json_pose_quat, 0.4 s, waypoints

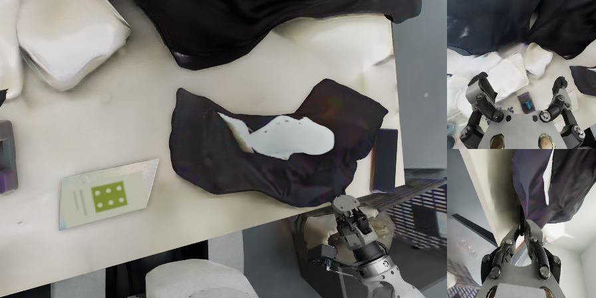R 143 -347 45, 82 27 -50, 50 9 86, 9. L 358 343 270, 79 -23 -57, -27 -96 0, 120. Camera 306 189 705, -6 -35 -93, 2 -94 35
{"right": {"position": [0.143, -0.347, 0.045], "rotation": [0.278, 0.533, 0.683, 0.414], "gripper": 0.009}, "left": {"position": [0.358, 0.343, 0.270], "rotation": [0.065, 0.877, -0.122, 0.461], "gripper": 0.120}}

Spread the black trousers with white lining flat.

{"right": {"position": [0.133, -0.348, 0.041], "rotation": [0.291, 0.524, 0.676, 0.428], "gripper": 0.000}}
